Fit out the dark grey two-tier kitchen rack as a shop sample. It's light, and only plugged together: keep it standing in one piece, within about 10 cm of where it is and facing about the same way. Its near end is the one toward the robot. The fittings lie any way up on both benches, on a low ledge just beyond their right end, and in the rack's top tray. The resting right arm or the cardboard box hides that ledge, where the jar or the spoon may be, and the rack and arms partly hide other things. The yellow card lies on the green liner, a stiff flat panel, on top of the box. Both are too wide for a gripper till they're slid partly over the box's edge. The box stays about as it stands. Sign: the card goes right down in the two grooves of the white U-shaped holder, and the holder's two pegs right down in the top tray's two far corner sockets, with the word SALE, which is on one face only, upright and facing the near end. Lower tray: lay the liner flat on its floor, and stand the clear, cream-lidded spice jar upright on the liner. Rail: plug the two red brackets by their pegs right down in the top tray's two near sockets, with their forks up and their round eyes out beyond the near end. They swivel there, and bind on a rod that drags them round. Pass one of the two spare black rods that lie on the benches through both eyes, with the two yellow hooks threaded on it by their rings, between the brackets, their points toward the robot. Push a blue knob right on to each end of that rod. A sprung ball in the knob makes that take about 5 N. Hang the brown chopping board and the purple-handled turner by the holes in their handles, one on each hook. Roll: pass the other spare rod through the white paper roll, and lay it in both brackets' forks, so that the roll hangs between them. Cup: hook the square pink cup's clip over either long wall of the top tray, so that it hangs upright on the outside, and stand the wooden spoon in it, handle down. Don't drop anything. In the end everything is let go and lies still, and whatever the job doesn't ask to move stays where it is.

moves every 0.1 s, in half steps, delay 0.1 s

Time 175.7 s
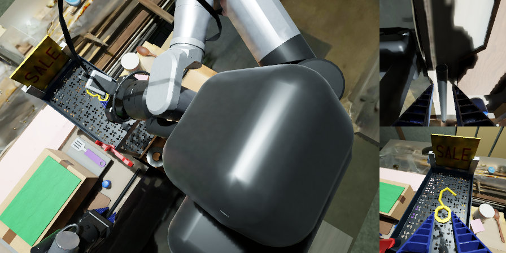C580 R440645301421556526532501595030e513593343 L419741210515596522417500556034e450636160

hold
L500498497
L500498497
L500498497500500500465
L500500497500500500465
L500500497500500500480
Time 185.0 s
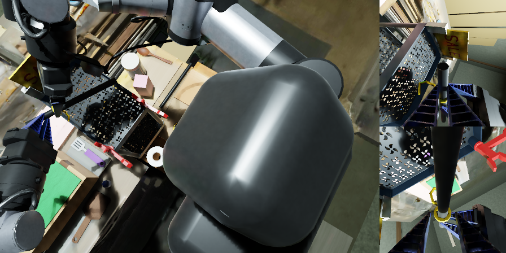C580 R415637289471581449549466420045e502599333 L407638287483549586476414544014e439623167

R507448534496502501509
R512448543491504502509
R522478556481512503505
R531506561474516505500
R549538577466522504500
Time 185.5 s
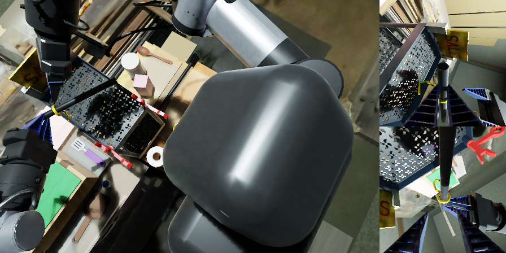C580 R418628298467575443546460421054e508599338 L407638287483549586476414544014e439623167

R558544580459524505500
R576570580467524503500
R586582567477520502500
R599596545492514500500e626574522
R602604531501510499500e623562509
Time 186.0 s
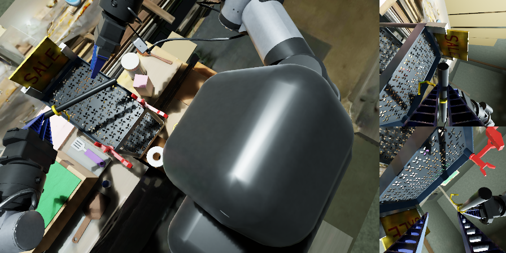C580 R436644316453557433533441427054e536618353 L407638287483549586476414544014e439623167

R600604511508504500500
R597608505513502499500
R592612488518494499500
R587614480523490501500
R574612462524484502500
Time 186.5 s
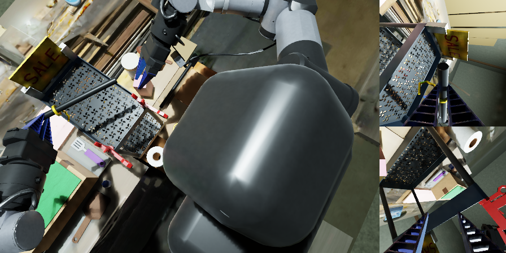C580 R460672318452564440534450420054e562629352 L407638287483549586476414544014e439623167

R567614452527480503500
R558610442528476504500
R555608436528474504500e521542473
R548604431529472505500e513548469
R544602430528470507500
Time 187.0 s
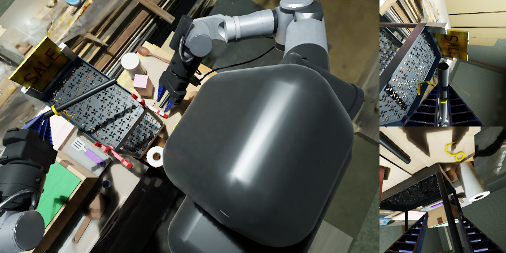C580 R475702306460578451552475418054e571636347 L407638287483549586476414544014e439623167

R538592432527472505500
R535586438525474504500
R528568447521478505500
R524558456517482504500
R517540468510488502500
